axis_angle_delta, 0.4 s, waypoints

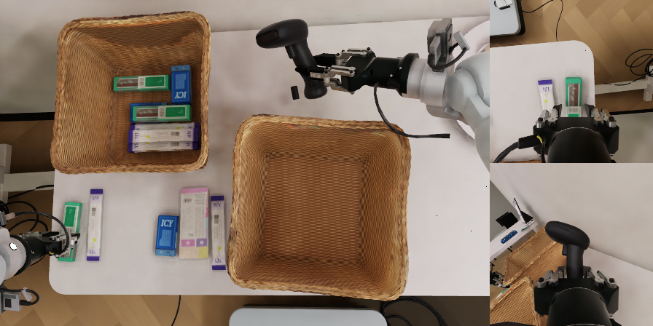R 721 10 181, 29 87 -40, 71 -48 -52, 35. L 413 531 22, 18 0 -98, 7 100 1, 49. Camera 433 45 905, 15 10 -98, 0 -99 -10

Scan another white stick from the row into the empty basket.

right position: 0.0 0.0 0.0; rotation: 0.66 -0.14 0.74 0.1; gripper: 0.0
left position: 0.1 0.1 -0.6; rotation: -0.81 0.59 -0.01 0.6; gripper: 4.4
